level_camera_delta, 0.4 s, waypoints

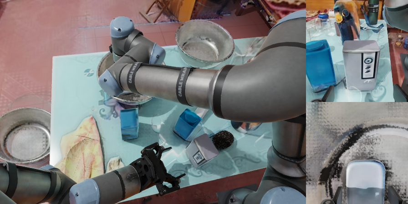R -57 727 504, 0 100 0, 97 0 25, 70. L 138 631 146, 82 42 39, 43 0 -90, 88. Camera 751, 8 86 50, 100 -9 0

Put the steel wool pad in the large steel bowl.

R515392492501493500501 L500500500500500500500
